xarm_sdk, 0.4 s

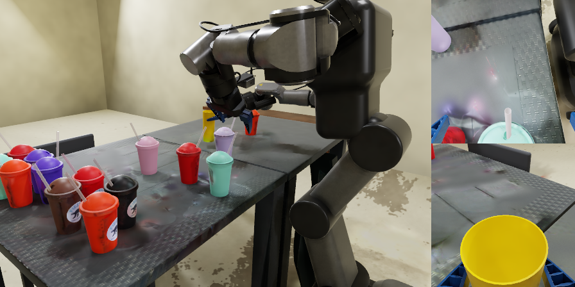R 581 -54 137, 66 67 -35, 72 -70 1, 55. L 214 268 225, 8 -61 -79, -98 8 -16, 101. Camera -309 1040 459, 58 -75 -30, -79 -62 1
right.set_servo_cartesian([580.6, -53.6, 136.8, 179.0, -69.8, 46.7])
right.set_gripper_position(464)
left.set_servo_cartesian([214.1, 267.9, 225.2, -168.7, -36.3, -101.3])
left.set_gripper_position(850)

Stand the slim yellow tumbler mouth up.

right.set_servo_cartesian([580.8, -54.0, 135.5, 179.1, -69.8, 46.7])
right.set_gripper_position(119)
left.set_servo_cartesian([214.0, 267.8, 225.2, -168.8, -36.3, -101.3])
left.set_gripper_position(818)
